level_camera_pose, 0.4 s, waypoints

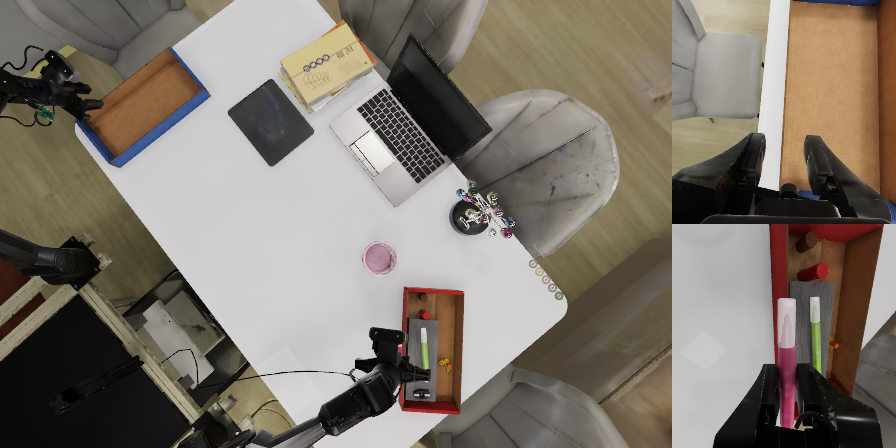R 144 934 -235, 35 94 3, 93 -35 -6, 13. L -624 974 408, 33 90 29, 65 1 -76, 32. Camera 1063, 0 100 9, 100 0 0
R536734191535594503593465494013 L344744352533590529565501424032

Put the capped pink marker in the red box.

R544735191541591503591459494006
